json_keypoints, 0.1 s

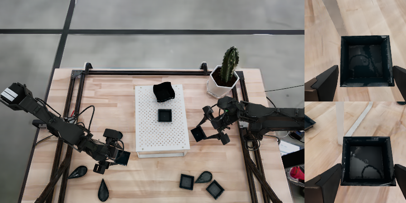R -12 -207 95, -30 76 -58, 89 45 12, 60. L -128 178 101, -11 -58 -81, -97 25 -6, 60. Camera -305 24 1040, 43 0 -90, 1 -100 0
{"right": {"points": [24.6, -297.5, 165.1, -47.0, -224.8, 90.2, 23.9, -188.9, 100.2]}, "left": {"points": [-115.0, 248.4, 197.3, -166.4, 188.5, 98.5, -89.1, 168.4, 102.9]}}

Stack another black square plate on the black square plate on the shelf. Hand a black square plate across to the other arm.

{"right": {"points": [25.8, -298.3, 170.2, -41.4, -223.2, 96.3, 20.3, -191.8, 105.2]}, "left": {"points": [-112.5, 248.9, 201.6, -158.7, 187.2, 103.4, -92.2, 169.6, 107.3]}}
